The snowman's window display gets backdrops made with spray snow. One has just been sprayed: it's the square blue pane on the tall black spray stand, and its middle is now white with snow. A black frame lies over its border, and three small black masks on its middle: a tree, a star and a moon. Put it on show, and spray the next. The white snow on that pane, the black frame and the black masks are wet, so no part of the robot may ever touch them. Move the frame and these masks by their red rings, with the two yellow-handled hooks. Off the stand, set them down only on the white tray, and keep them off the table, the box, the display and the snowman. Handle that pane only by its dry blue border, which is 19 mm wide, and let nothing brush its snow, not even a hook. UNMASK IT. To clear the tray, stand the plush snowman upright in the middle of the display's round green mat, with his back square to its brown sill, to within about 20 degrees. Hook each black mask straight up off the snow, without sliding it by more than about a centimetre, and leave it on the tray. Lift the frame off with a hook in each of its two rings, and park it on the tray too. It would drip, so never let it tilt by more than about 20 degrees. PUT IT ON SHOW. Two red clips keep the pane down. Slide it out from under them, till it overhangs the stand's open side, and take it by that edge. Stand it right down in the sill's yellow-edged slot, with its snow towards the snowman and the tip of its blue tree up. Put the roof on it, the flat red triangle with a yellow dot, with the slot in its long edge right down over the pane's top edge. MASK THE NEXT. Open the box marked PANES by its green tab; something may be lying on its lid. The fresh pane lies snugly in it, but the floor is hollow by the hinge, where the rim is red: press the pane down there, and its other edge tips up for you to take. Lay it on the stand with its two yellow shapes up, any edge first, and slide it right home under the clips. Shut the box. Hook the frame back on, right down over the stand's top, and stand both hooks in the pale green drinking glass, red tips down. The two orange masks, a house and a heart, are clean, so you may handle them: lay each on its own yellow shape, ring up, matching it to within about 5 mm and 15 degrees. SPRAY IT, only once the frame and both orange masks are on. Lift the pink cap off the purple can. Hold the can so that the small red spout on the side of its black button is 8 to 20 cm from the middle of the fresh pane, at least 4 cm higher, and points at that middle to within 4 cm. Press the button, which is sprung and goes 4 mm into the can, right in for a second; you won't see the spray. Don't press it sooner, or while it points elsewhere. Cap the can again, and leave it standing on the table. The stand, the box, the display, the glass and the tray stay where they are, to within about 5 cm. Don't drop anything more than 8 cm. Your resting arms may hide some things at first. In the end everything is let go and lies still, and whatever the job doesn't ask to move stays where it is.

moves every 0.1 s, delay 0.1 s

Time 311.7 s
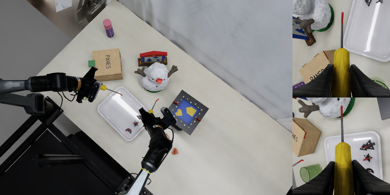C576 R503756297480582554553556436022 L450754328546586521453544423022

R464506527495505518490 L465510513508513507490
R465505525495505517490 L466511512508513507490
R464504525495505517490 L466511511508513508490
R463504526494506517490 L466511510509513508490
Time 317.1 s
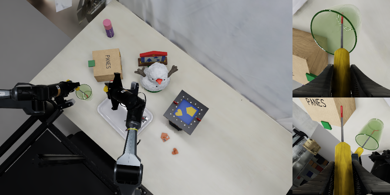C576 R459757330440564548490553416022 L413786335531587538409539486022

L506506500
L505503501
L505500501
L504498500
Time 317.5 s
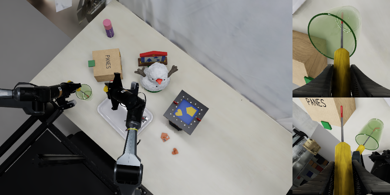C576 R459757330440564548490553416022 L413788335531587539409539487022

L504498500
L504498501
L503498501
L503498501
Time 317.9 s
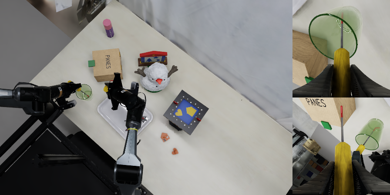C576 R459757330440564548490553416022 L414788335531586539409539487022

L502499500
hold
hold
hold
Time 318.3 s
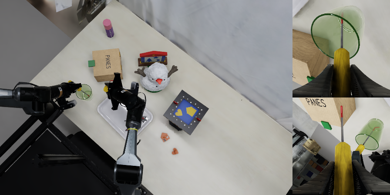C576 R459757330440564548490553416022 L414788335532586540409540488022

hold
L500500500500500501524
L500500500500500501524
L500500500500500501518
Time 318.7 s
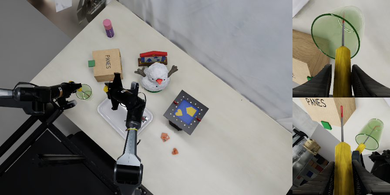C576 R459757330440564548490553416022 L414788335532586540409540488035

hold
hold
hold
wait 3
L495486494
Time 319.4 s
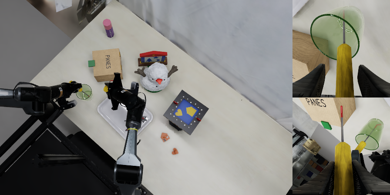C576 R459757330440564548490553416022 L414788335532586540409539488044

L490474488
L489478489
L490477491498495498526
L492475492497493497526
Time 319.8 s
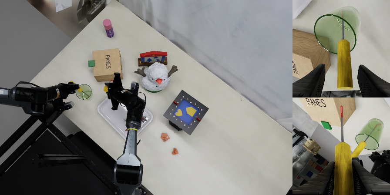C576 R459757330440564548490553416022 L412782332531586540408538489051

L497473499496486493512
L500476505494481491500
L504480510494478489500
L506482512494477488500
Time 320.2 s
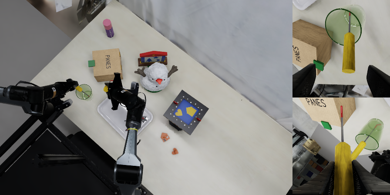C576 R459757330440564548490553416022 L413772333531585542415545473070

L508485514494476489500
L510489516494476489500
L513492518494476489500
L516493520494477487500
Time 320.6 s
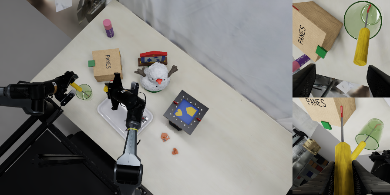C576 R459757330440564548490553416022 L416768338529584546431551449070

L519495522495477487500
L520497524495478486500
L521500527495478486500
L521501530496478485500
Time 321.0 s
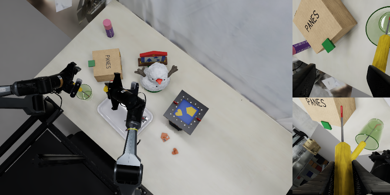C576 R459757330440564548490553416022 L421767345527583549450555433070

R486500495500497500490 L519502527496480486500
R472500490500493500490 L517503525496483488500
R462500485500490500490 L515501524497484488500
R459498484500489500490 L515502524497485489500
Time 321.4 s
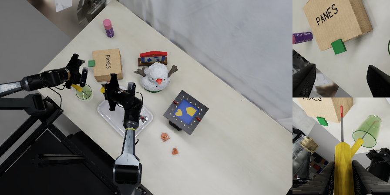C576 R452758328438565544495553415022 L427769355524583551474556422070

R458497483501489500490 L514502524497485488500
R459496483501490500490 L514502524497486488500
R459496482501490500490 L513502524497486488500
R459496483501490500490 L513502525497485488500
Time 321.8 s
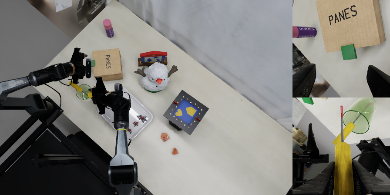C576 R437758323433565536506553415022 L430771363524582552492555417070

R460496484501490500490 L513502525497485488500
R474496490501494500490 L514503529497483486500
R488496497 L515503533496481485500
R497496502 L515503537496480484500
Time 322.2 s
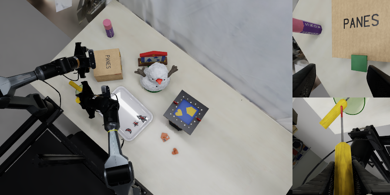C576 R426759317430565529514553416022 L434773372523581553514552416070

R501496504 L515503538496479483500
R502496504 L514503538496479482500
R501497503 L513503538496479482500
R501498502 L513503538496479482500
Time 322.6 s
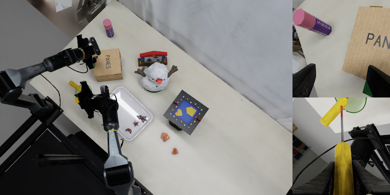C576 R426758318429564530513553417022 L438776385522580555540544420070

R501499501 L512503538496479482500
L511503539496479482500
L511503539496479482500
L510503539496480482500
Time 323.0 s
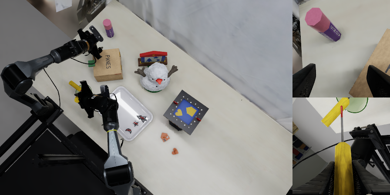C576 R427757318430564530513554417022 L441778398522580557564532430070

L510504539496480482500
L507501527497486487500
L506500525498487487500
L505499524498488488500
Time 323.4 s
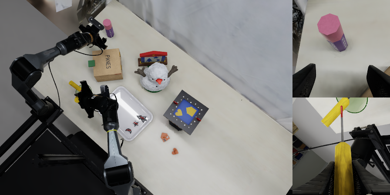C576 R427757318430564530513554417022 L443781407522579557578521441070

L506499525499487487500
L504498518500491490500
L504497515500492491500
L503496515500493492500
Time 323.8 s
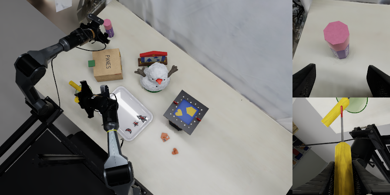C576 R427757318430565530513554417022 L444783413522579557587511451070

L503496515500493492500
L502496514500494493500
L502496513501494493500
L502496513501494493500
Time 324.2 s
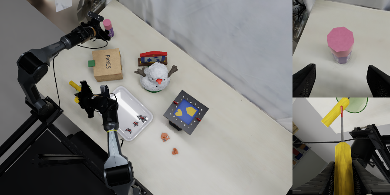C576 R427757318430565530513554417022 L445784416522579558590507456070

L502496512501494493500
L502495511501496494500
L501494509501497495500
L501493507502498496500
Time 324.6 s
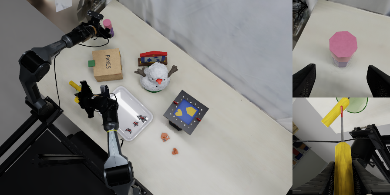C576 R427757318430565530513554417022 L445785419522578558592503461070

L501493505502499497500
L501493504502499497500
L500494504502500497500
L501494504502500497500
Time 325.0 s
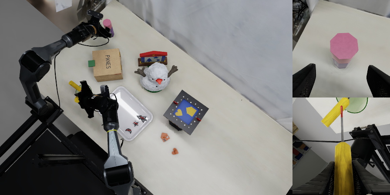C576 R427757318430565530513554417022 L445785419522578558592502462070

L500495503
L500496501
L499497500
L499498500
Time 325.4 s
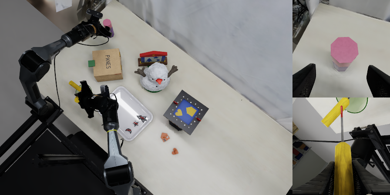C576 R427757318430565530513554417022 L445784420524577560592501462070

L499498500
hold
hold
hold
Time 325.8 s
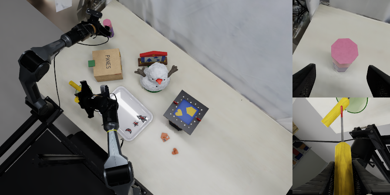C576 R427757318430565530513554417022 L445783420524576560592501462070

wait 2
R504509502
R507517504
R508524505
R506530504
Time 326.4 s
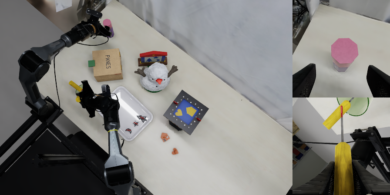C576 R428759319430564531513555417022 L445783420524576560592501462070

R501533505496499500490
R496534507495499500490
R494534508495499500490
R494532510496500499490
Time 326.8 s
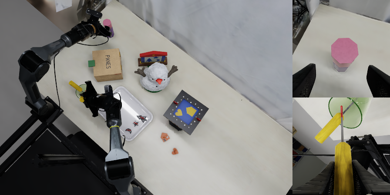C576 R429769321430566529514552416022 L445783420524576560592501462070

R494527510497500499490
R494523509497500500490
R494515505
R493513503498498500490
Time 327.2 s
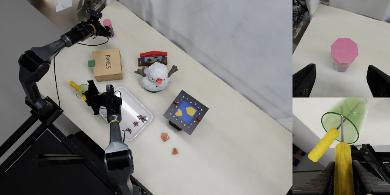C576 R429778325432568527513548413022 L445783420524576560592501462070

R493512503
R493513503498499500490
R494510500
R494509500
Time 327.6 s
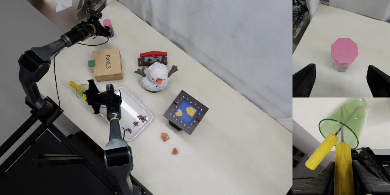C576 R429781326432569526514546413022 L445783420524576560592501462070

R495509501
R494510501498499500490
R494510502
R495509502
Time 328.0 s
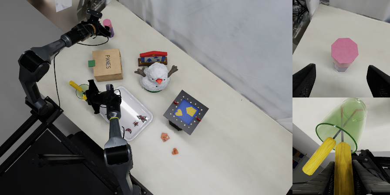C576 R428784327432569525514545412022 L445783420524576560592501462070

R496507500
R496505499
R496503500
R496503499
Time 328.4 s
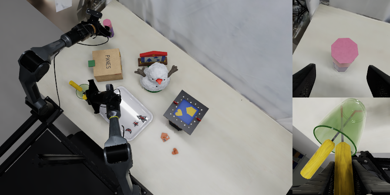C576 R428785327432570524514545412022 L445783420524576560592501462070

R496503499
R497502499
R497501499
R498501499
hold
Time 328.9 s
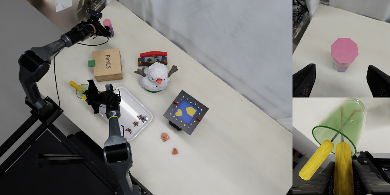C576 R427786327432569524514545412022 L445783420524576560592501462070

hold
hold
hold
R500500500499500500525
R500500500499500500525
